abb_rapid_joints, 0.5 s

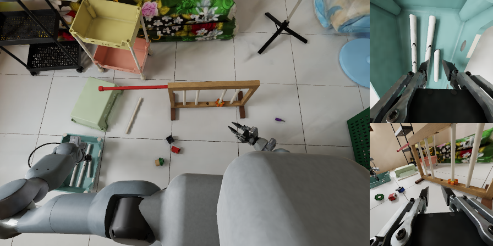R joints -67 48 -11 71 40 30 -31, 382 -127 139, 60 77 -23, 76 -63 -15, 33. L joints 87 -15 0 -70 -74 32 2, 153 671 53, -1 17 -99, 7 -98 -17, 33. Camera 75 114 1201, 28 1 -96, 6 -100 0
T_ROB_R: MoveAbsJ [-66.8,48.2,-11.0,71.1,39.7,30.2,-31.3], vmax, fine, tool0;
T_ROB_R: g_MoveTo 33.0;
T_ROB_L: MoveAbsJ [86.7,-14.5,-0.4,-69.8,-74.1,32.0,2.4], vmax, fine, tool0;
T_ROB_L: g_MoveTo 33.3;

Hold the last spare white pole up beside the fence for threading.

T_ROB_R: MoveAbsJ [-65.5,54.7,-9.2,68.5,42.9,28.5,-40.3], vmax, fine, tool0;
T_ROB_R: g_MoveTo 33.7;
T_ROB_L: MoveAbsJ [81.9,-9.1,4.1,-68.4,-73.1,29.9,12.3], vmax, fine, tool0;
T_ROB_L: g_MoveTo 33.5;
